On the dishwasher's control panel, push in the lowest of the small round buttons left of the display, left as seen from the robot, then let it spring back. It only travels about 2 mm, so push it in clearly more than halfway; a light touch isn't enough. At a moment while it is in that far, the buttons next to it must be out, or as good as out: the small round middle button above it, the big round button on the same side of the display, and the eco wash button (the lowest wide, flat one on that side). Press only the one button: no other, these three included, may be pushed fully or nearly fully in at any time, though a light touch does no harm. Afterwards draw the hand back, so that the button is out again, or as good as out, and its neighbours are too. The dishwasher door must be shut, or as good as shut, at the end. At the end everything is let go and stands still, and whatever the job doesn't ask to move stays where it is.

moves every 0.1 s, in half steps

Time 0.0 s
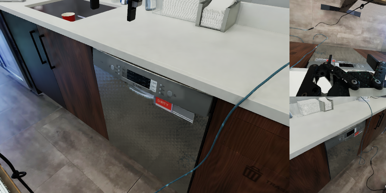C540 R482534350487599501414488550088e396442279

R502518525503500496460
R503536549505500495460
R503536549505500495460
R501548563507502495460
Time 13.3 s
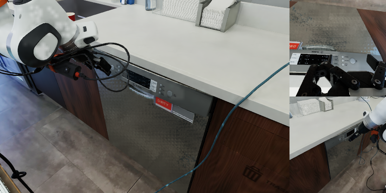C540 R457602407528586543416500555088e416458338

done
